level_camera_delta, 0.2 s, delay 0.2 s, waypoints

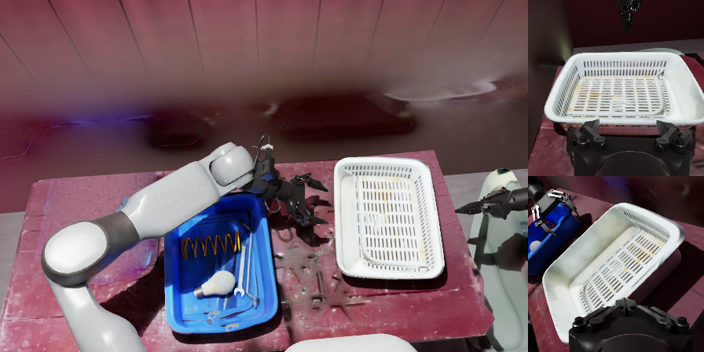R 453 961 410, -72 69 10, 54 47 70, 0. L 134 970 429, 80 59 -5, -6 0 -100, 89. Camera 1094, -2 88 47, 100 2 0

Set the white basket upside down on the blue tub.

R500519500500500500501 L500520500501499500501
